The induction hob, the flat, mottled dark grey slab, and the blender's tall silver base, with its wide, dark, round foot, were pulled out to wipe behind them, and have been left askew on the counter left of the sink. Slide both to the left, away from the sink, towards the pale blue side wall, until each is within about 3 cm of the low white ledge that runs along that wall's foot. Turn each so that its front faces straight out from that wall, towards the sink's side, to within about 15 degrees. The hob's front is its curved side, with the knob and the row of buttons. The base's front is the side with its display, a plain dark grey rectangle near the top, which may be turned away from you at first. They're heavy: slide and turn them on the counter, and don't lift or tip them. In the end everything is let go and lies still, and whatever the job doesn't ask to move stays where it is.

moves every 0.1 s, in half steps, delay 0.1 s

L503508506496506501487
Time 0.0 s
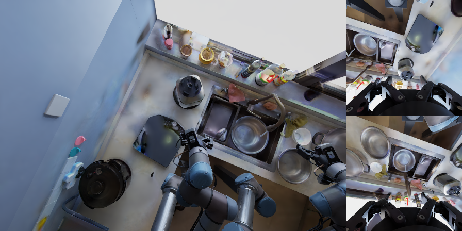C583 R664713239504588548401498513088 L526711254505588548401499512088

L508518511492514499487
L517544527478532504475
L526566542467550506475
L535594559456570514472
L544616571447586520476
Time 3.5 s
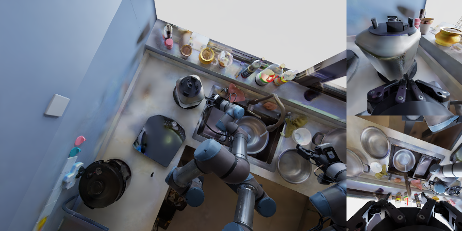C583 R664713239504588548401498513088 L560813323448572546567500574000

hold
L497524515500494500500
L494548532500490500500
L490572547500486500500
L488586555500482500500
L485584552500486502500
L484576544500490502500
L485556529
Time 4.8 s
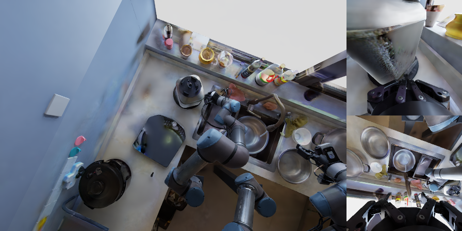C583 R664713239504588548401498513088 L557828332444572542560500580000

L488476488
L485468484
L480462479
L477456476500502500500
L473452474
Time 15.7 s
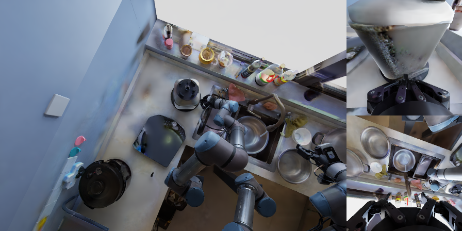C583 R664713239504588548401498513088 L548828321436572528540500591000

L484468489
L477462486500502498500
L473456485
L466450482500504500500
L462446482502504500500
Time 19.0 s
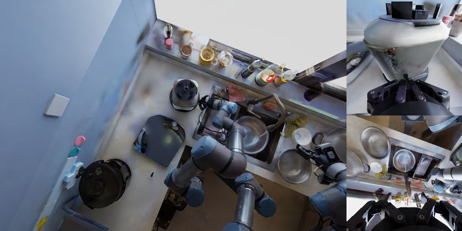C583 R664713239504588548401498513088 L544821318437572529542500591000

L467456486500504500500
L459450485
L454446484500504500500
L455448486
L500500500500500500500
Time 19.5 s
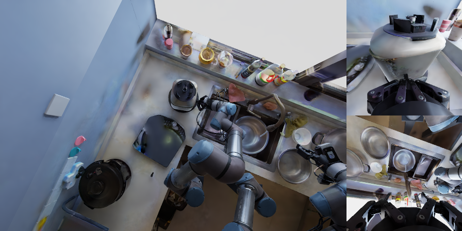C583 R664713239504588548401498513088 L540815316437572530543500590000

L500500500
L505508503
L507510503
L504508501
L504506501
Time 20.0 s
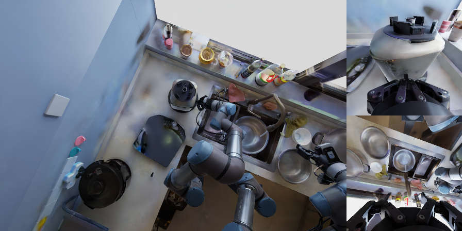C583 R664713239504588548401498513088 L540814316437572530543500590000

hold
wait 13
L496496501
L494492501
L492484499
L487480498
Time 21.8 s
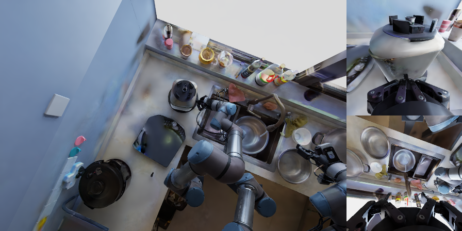C583 R664713239504588548401498513088 L540815316437572530543500590000

L483474495
L478470492500502500500
L470464491
L466460490500504502500
L468462492
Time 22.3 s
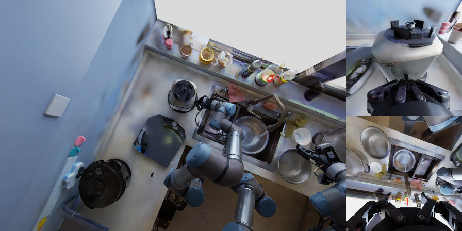C583 R664713239504588548401498513088 L538811315438572530544500590000

L470464493
L481470495
L489476498
L496484499
L498490498
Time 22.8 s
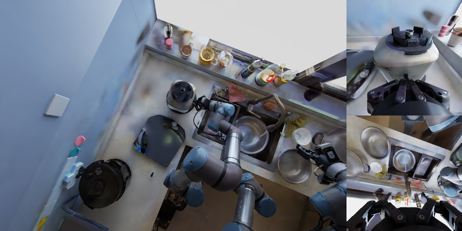C583 R664713239504588548401498513088 L535806314438572531545500589000

L498494500
L498496500
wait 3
L504506499
L509514496
L506546489
L502576479
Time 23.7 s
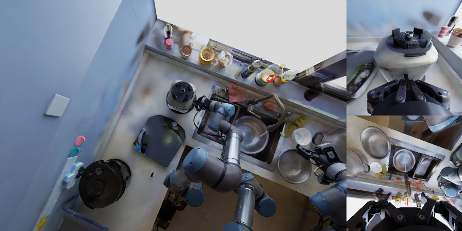C583 R664713239504588548401498513088 L535806314438572531545500589000

L499604472
L496620468500498500500
L493608475
L491590483
L492564491
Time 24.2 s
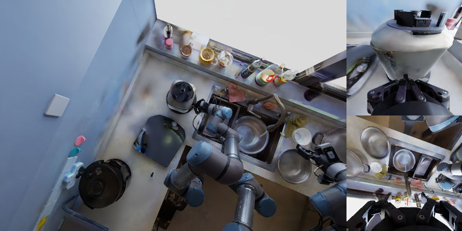C583 R664713239504588548401498513088 L534820310438572531544500590000

L493542495
L493520497
L493506497
L491496498
L489488496
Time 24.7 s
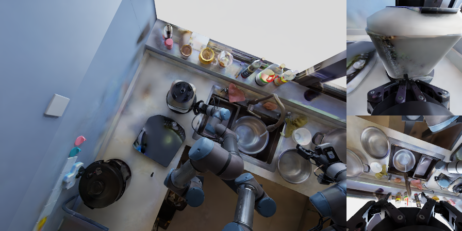C583 R664713239504588548401498513088 L533825309438572531544500590000

L485480497500502500500
L483474495500504500500
L475466494500508500500
L468460494500510502500
L464454494502512502500
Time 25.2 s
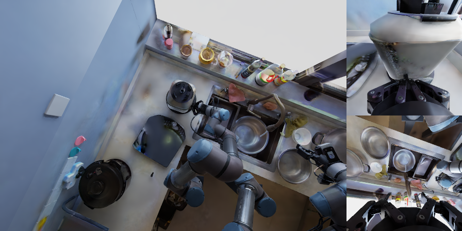C583 R664713239504588548401498513088 L532822308439572531546500589000

L460450495502512502500
L460450495502512502500
L463452497500512500500
L469460498500510500500
L500500500500500500500
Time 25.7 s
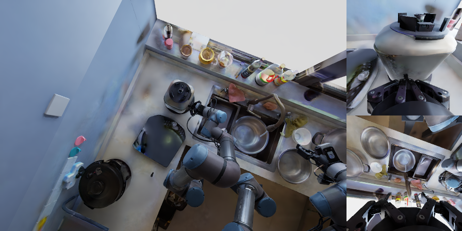C583 R664713239504588548401498513088 L527816307440572535551500586000

L500500500
L509512502
L509512502
L508512501
L506508501
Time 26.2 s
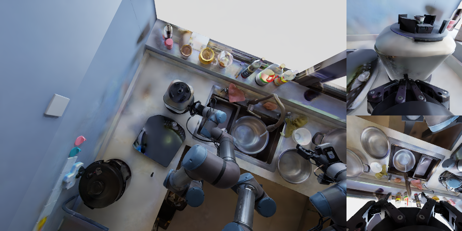C583 R664713239504588548401498513088 L527816307440572535551500586000

L504506501
L504504501
L504504501
hold
hold
hold
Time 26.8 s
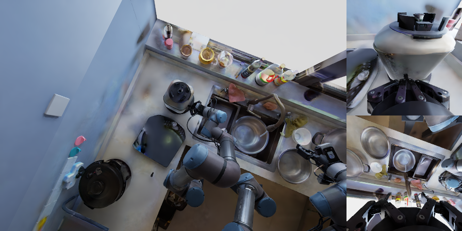C583 R664713239504588548401498513088 L527817307440572535551500586000

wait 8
L505506495
L515514491
L526524518500508500500
L537532546500514500500
L544538573500520500500
L549538593500524500500
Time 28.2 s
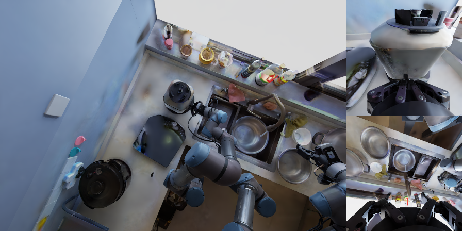C583 R664713239504588548401498513088 L530819309441572537553500585000

L551540601500526500500
L550540605500526500500
L534542583500520500500
L515544560500512500500
L503536536500508500500
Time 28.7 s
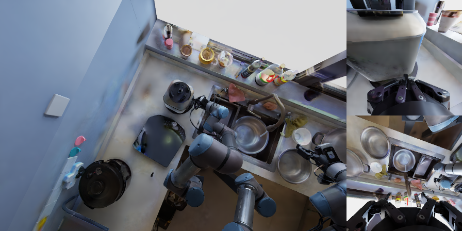C583 R664713239504588548401498513088 L537825323446572544563500578000

L495528519
L494514511
L495502507
L494492509
L494486509
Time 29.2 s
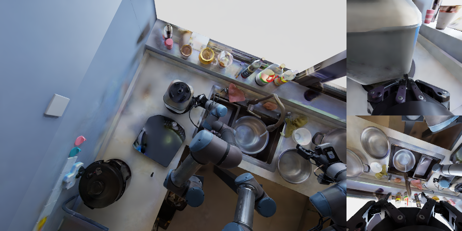C583 R664713239504588548401498513088 L537828327447572545565500576000

L490478514500496500500
L489472518500494500500
L484464523500490500500
L477456529502488500500
L471450532502486500500
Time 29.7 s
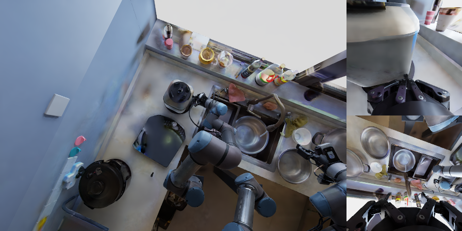C583 R664713239504588548401498513088 L536825329446572544564500577000

L468446534502486500500
L466444535500484500500
L466444535500484500500
L463442533500484500500
L463442533500484502500
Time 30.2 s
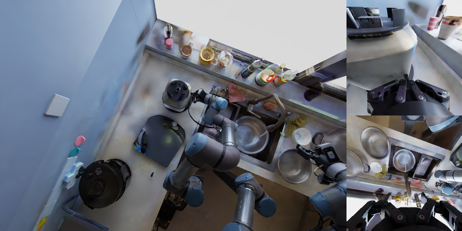C583 R664713239504588548401498513088 L532818333444572540558500581000

L463446531502484502500
L465448529502486502500
L500500500500500500500
hold
L503506495
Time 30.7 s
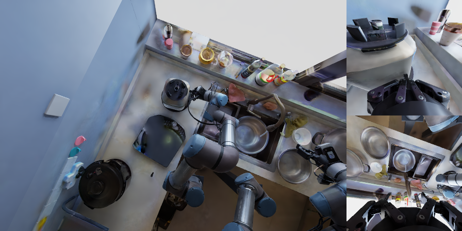C583 R664713239504588548401498513088 L529813336442572537554500584000

L505508495
L503508495
L504506497
L502504498
L502504500
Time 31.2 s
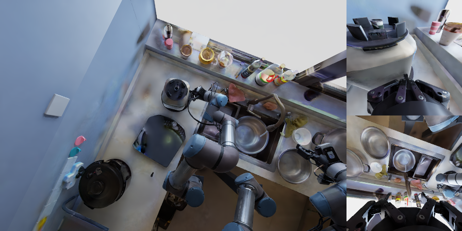C583 R664713239504588548401498513088 L530814336442572538555500584000

hold
hold
hold
hold
hold
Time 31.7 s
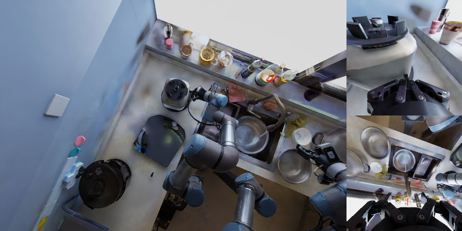C583 R664713239504588548401498513088 L530814336442572538555500584000

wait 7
L496494499
L492490499502496500500
L489484504
L485476507502494500500
L480468514502492502500
L477460518500490502500
L473458521500490502500
L473460519500490502500
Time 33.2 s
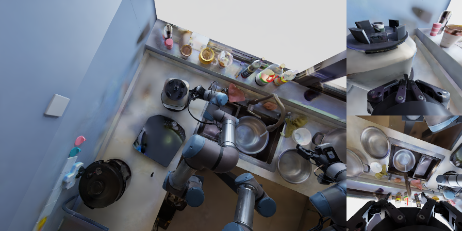C583 R664713239504588548401498513088 L528811337441572536552500585000

L482468513500492500500
L492474510
L495480505
L496486503
L496490503
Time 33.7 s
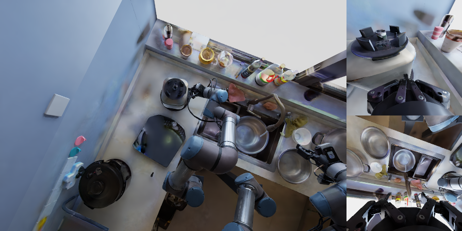C583 R664713239504588548401498513088 L527808339440572534549501587000

L496492503
L496494501
L496494501
L496494501
L496494501
L496496501
L496496501
L496496501
L496496501
L496496501
L496496501
L502504500
L508512501
L510546498502506502500
L510580498502512502500
L511610496500520500500
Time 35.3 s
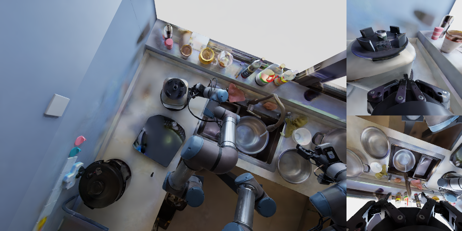C583 R664713239504588548401498513088 L527809339440572534549500587000

L509628494500524500500
L503614495500520500500
L497596496500514500500
L495566497500508500500
L493542497
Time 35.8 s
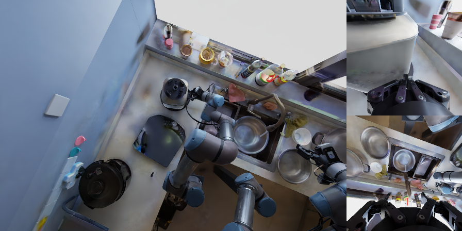C583 R664713239504588548401498513088 L528825338443572540558500582000

L492520499
L492506501
L491494504
L489486506
L486478511500496500500
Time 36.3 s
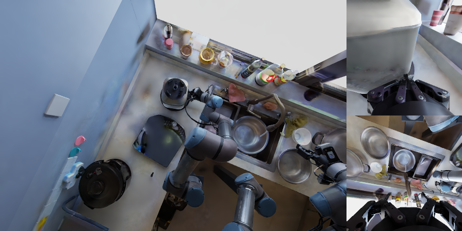C583 R664713239504588548401498513088 L527828338444572541558500581000

L482470515500492500500
L477462520500488500500
L470456524500484500500
L464450525500480502500
L460446526500478502500
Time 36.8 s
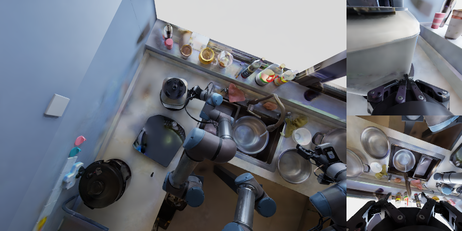C583 R664713239504588548401498513088 L525824340443572538556500583000

L500500500500500500500
hold
L503506495
L505508495
L505508495
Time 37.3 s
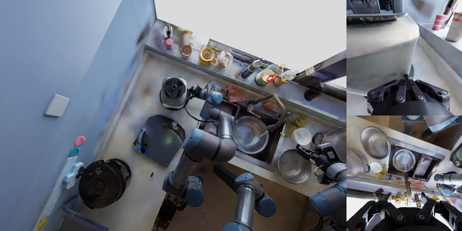C583 R664713239504588548401498513088 L525823341442572537554500584000

L504506497
hold
hold
hold
hold
